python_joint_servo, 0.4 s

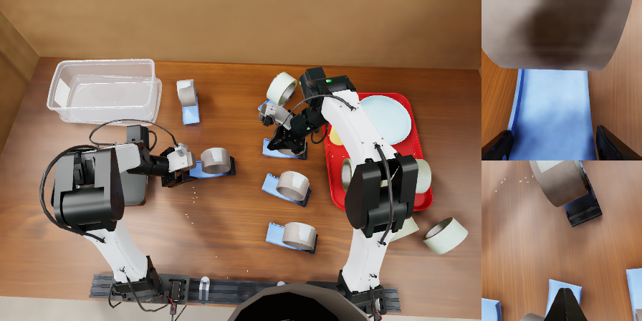R joints 13 119 103 -75 -38 -63, 360 -51 163, -17 61 -78, 94 -15 -32, 0. L joints 11 114 54 -25 48 87, 336 180 26, 19 -72 -66, -97 -22 -4, 54. Camera 0 13 908, 39 2 -92, 5 -100 0
right.servo_j([0.233, 2.085, 1.800, -1.301, -0.669, -1.091])
right.gripper.move(0.000)
left.servo_j([0.193, 1.986, 0.943, -0.434, 0.835, 1.514])
left.gripper.move(0.054)

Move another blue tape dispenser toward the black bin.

left.servo_j([0.197, 2.023, 0.920, -0.429, 0.878, 1.519])
left.gripper.move(0.078)
